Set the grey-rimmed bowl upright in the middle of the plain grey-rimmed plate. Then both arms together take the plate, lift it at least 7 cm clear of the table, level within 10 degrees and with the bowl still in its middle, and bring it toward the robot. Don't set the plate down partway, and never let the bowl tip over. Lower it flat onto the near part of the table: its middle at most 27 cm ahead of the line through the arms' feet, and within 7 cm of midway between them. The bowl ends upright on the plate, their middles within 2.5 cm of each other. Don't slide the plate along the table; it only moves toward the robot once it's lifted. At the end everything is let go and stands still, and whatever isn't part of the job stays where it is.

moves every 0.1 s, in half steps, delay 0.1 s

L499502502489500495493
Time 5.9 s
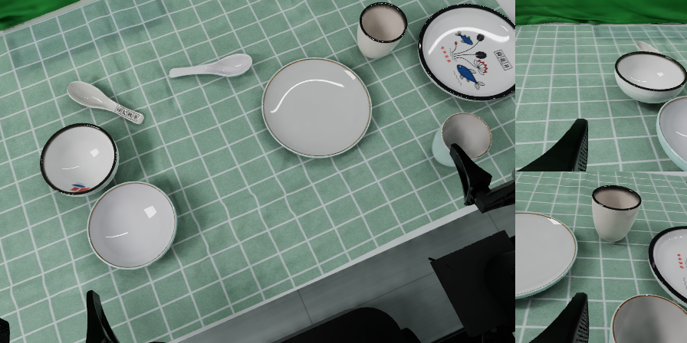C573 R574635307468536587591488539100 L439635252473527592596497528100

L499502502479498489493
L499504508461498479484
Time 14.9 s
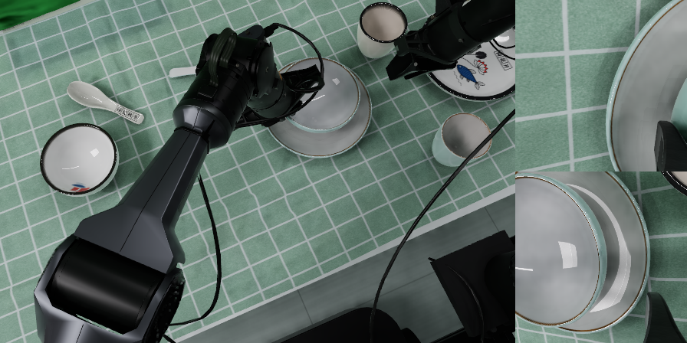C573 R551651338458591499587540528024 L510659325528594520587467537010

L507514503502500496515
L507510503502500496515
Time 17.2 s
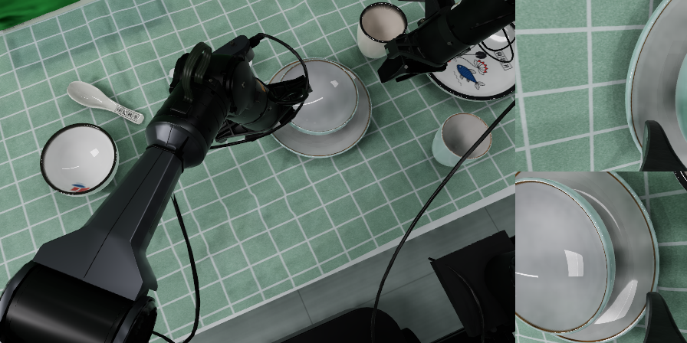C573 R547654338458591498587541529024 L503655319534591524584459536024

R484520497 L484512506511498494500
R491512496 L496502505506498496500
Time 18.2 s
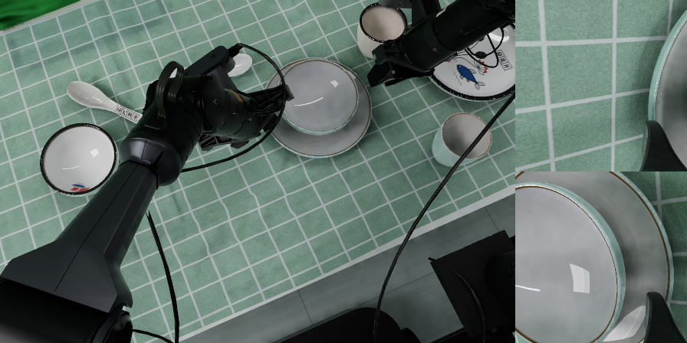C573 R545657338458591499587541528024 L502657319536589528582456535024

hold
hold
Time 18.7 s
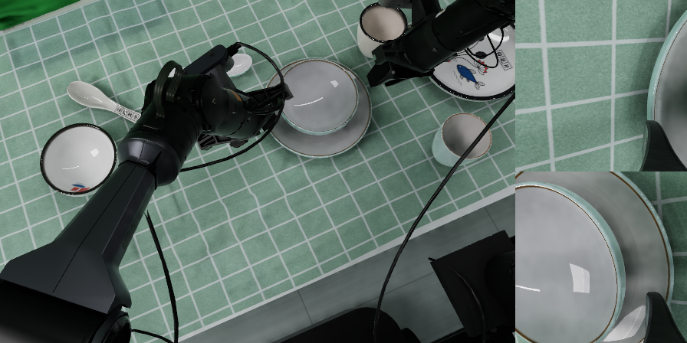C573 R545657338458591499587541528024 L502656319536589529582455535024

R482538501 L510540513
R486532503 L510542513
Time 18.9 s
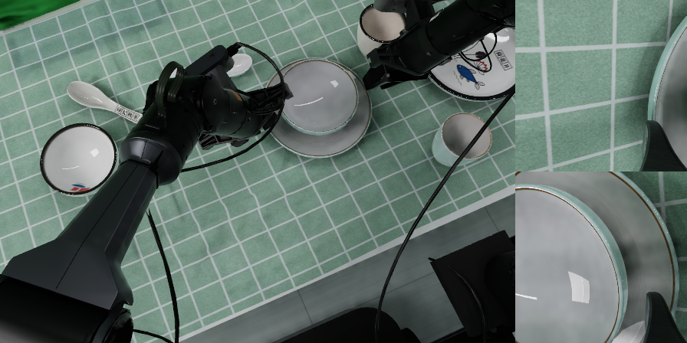C573 R543661338458591498587541527024 L502659320536589529582455536024

R488526503 L510536511
R490522502 L512528512
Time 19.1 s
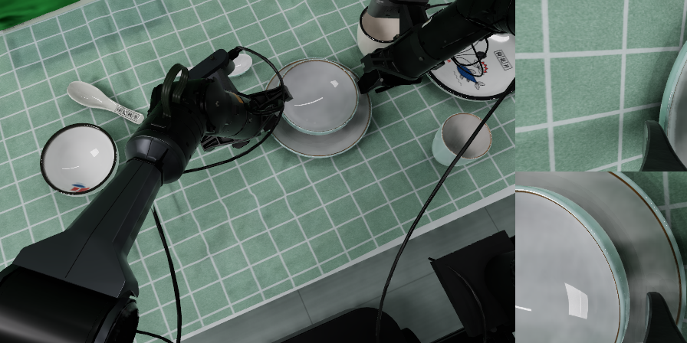C573 R542663338458591498587541527024 L502662321536589529582455537024

R491518501 L515522511
R491516501 L516520509
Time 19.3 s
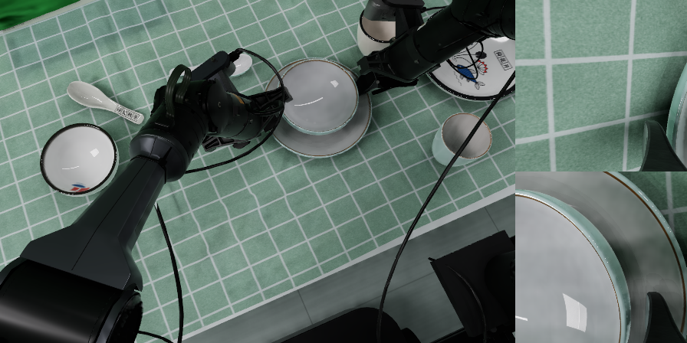C573 R542665338458591498587541527024 L502664322536589529581455537024

R493516501 L517520507
R493514501 L515520506
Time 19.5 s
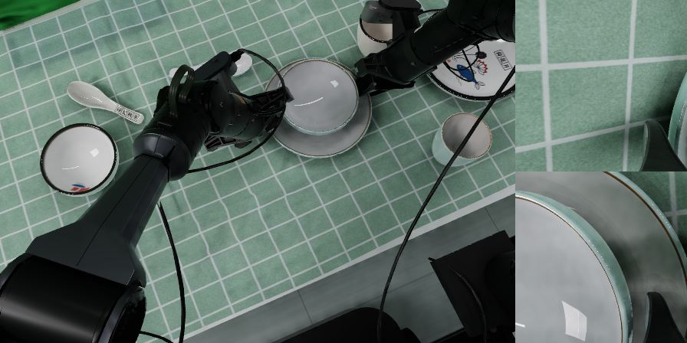C573 R541666338458591498587541527024 L503665322536589529581455537024

R494508499 L515514506
R494504499 L515510504
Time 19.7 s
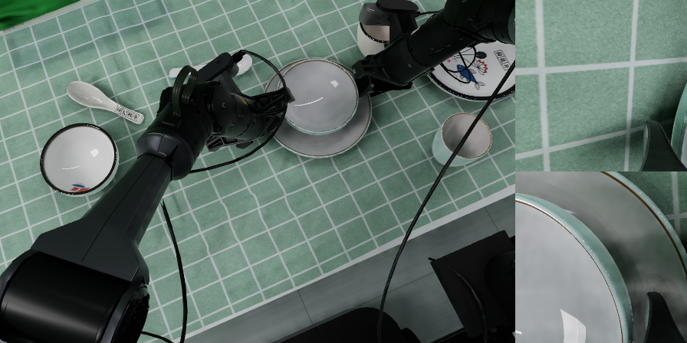C573 R540667338458591498587541527024 L503666322536589529581455537024

R496502498500496500476 L514506504500504500476
R498500499500496500476 L512506503500504500476
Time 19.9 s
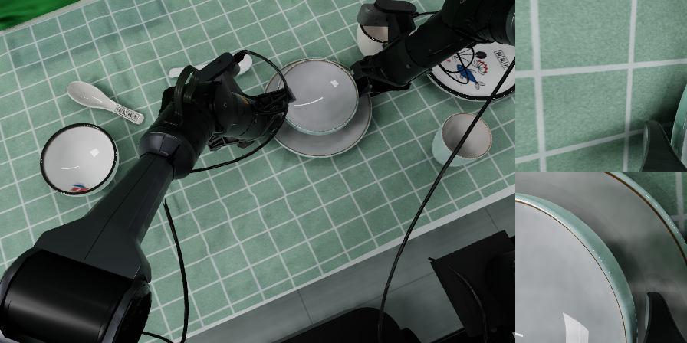C573 R540667338458591498587541527014 L504666323536589529582455537011

R498500499500498500487 L510506502500504500490
R500500500500498500487 L510506502500504500490
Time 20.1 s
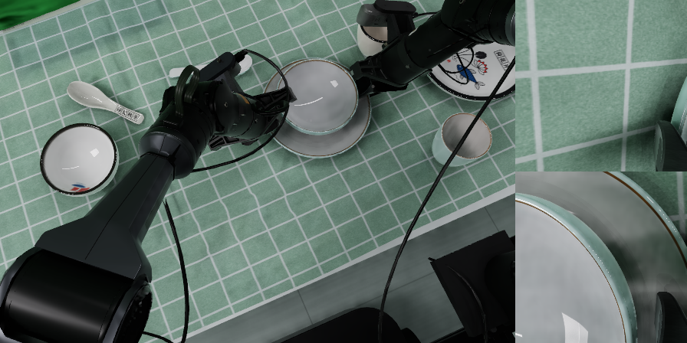C573 R540667338458591498587541527013 L504666323536589529582455537011

R499500502502498501487 L510506502500504500490
L509506499
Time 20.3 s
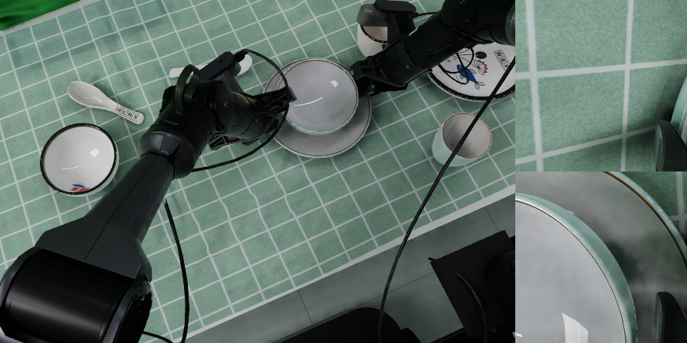C573 R540667338458591499587541527013 L504666323536589529582455536011

L509506499
L507506499
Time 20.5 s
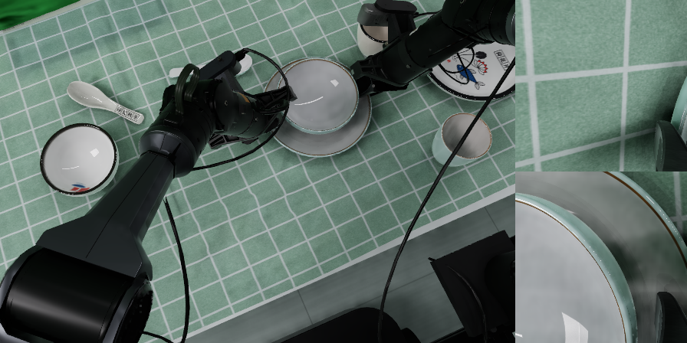C573 R540667338458591499587541526013 L504666323536589529582455536011

L507506499
L508506497
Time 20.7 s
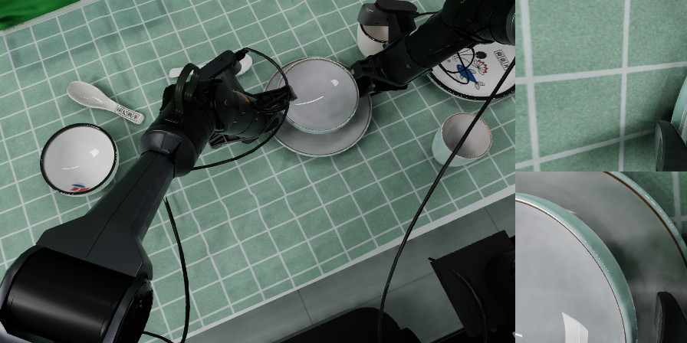C573 R540667338458591499587541526013 L504666323536589529582455536011

L506506496
L506504496
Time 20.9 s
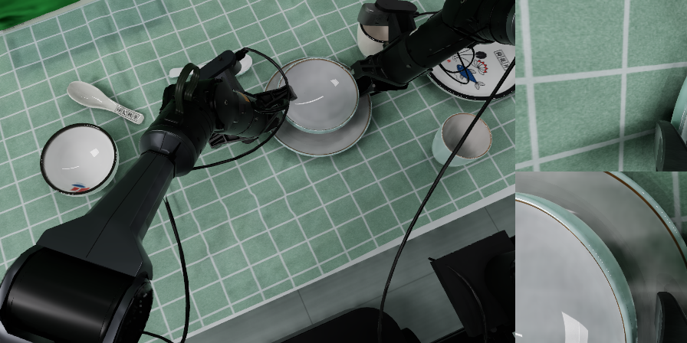C573 R540667338458591499587541527013 L504666323536589529582455536011

L506506496
L506506496
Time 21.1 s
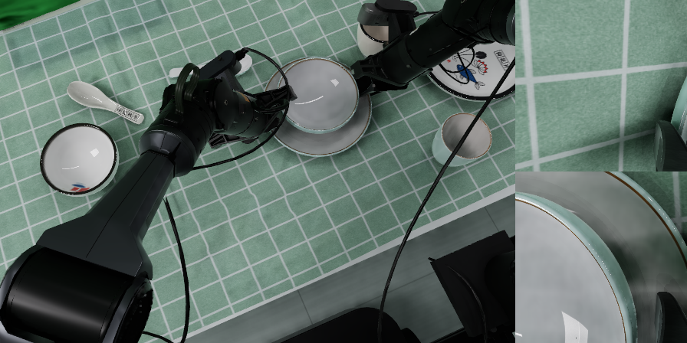C573 R540667339458591499587541527013 L504666323536589529582455536011

R498492499 L503494497
R500482500 L501482498
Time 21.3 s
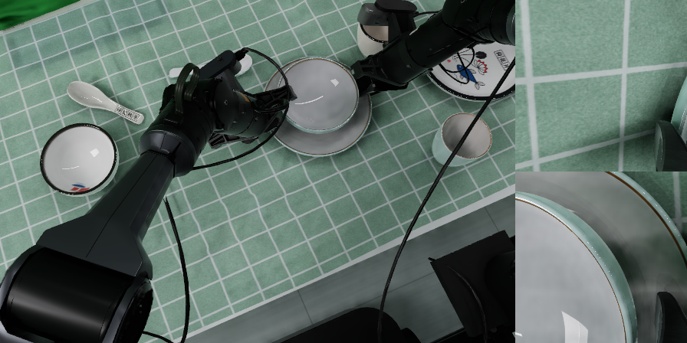C573 R540667339458591499587541527013 L504666323536589529582455536011

R499458502 L501458498
R499434502 L501436498
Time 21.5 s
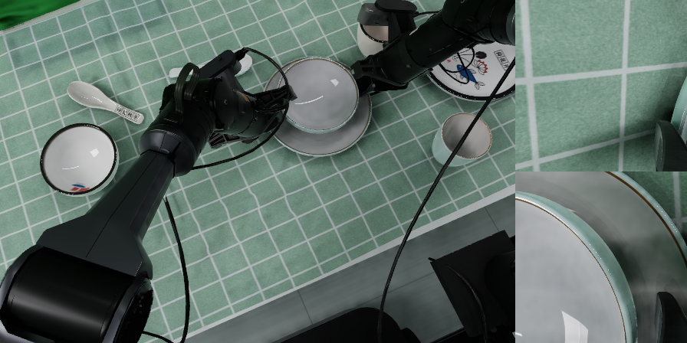C573 R540667338458591499587541527013 L504666323536589528582455536011

R499406502 L501408498
R498388504 L500388500
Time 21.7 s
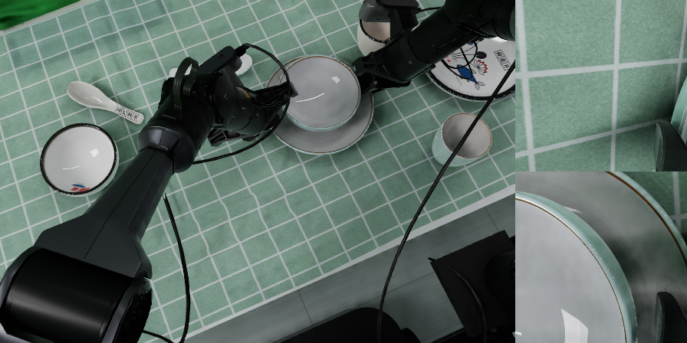C573 R541662339459591498588540527013 L504661324537589527582455537011

R497390501 L499390497
R498400499 L498398495
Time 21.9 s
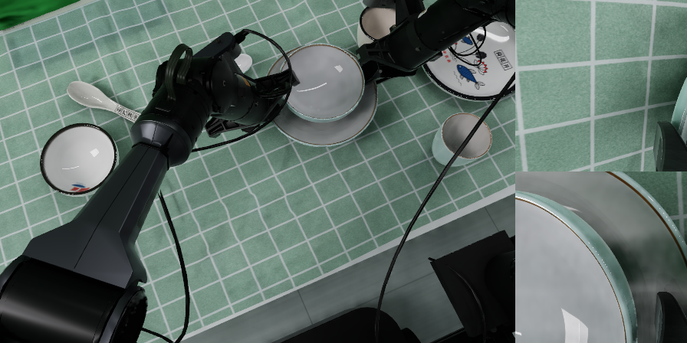C573 R540654339459591499587540527013 L504653324537589527582455536011

R499426497 L499426493
R499446497 L501446494
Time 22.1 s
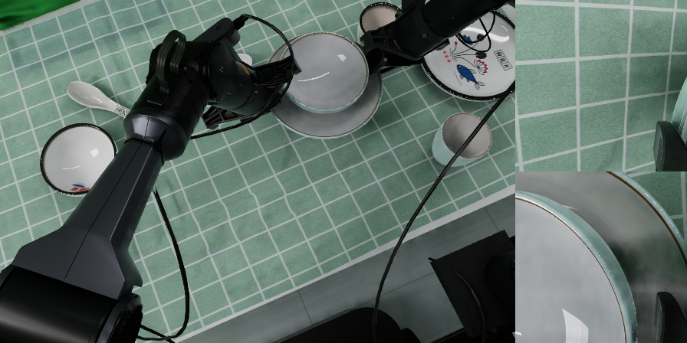C573 R540649339459591498587540527013 L504648324536589527582455537011

R499464497 L500464496
R499472497 L500470496
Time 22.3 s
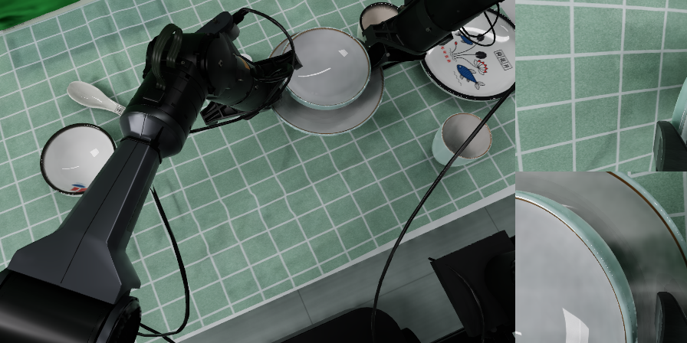C573 R540648339459591498587540527013 L504647324537589527582456537011

R498474499 L499474497
R498474499 L499474497506500502490
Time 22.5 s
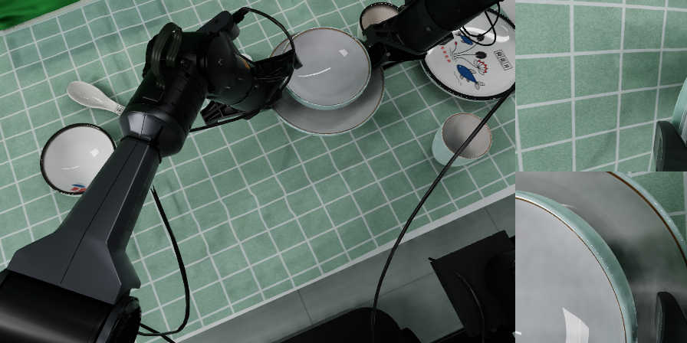C573 R540648339459591498587540527013 L504647324537589527582456537011

R498474499 L499474497506500502490
R498474499 L499474497
R498480499 L501478498
